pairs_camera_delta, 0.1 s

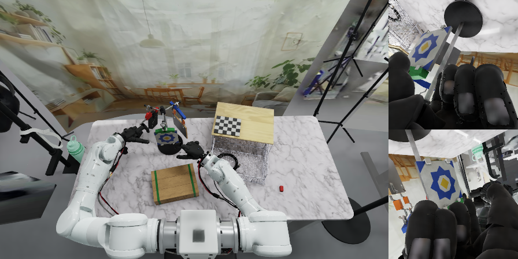R -87 119 1184, -95 27 16, 24 95 -20, 32, tips -1 -123 193, 17 -154 191, 11 -119 114, 15 -111 103, 21 -115 96. L -259 46 1205, 75 39 54, -6 -77 64, 56, tips -46 122 204, -35 183 204, -11 118 119, -7 115 105, 2 117 92. Camera 1290, -3 -56 -83

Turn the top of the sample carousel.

R: position x=-1 y=-4 z=+1 rotation rx=-8.4 ry=-0.2 rz=+5.2 grip=-1 thumb thumb_x=+0 thumb_y=+0 thumb_z=+0 index index_x=+0 index_y=-1 index_z=+0 | L: position x=-2 y=-12 z=-19 rotation rx=-2.6 ry=-6.5 rz=+5.7 grip=+4
